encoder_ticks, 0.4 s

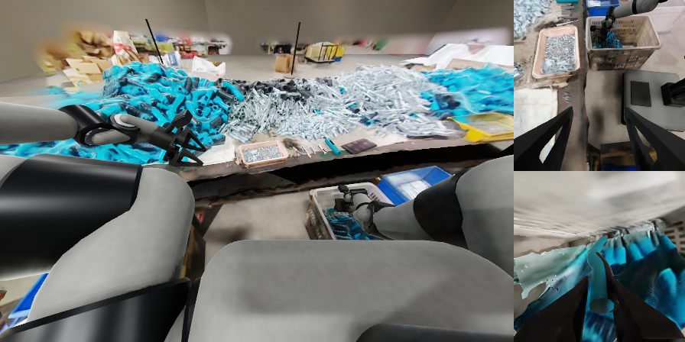R joints -17 10 26 -40 -22 34 -27, 492 -409 293, 32 -2 -95, -7 -100 0, 29. L joints -12 121 -14 -126 66 -17 -62, 421 243 745, 9 -76 -64, -99 -12 0, 67. Torso joints 322. Base. Camera 64 61 1044, 70 0 -72, 0 -100 0
1853,2161,2340,1589,1796,2437,1736,29,1914,3421,1884,613,2797,1859,1346,67,322,0,0,2048

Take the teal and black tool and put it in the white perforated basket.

1852,2160,2340,1589,1795,2438,1736,0,1905,3426,1883,611,2805,1862,1341,67,316,0,0,2048
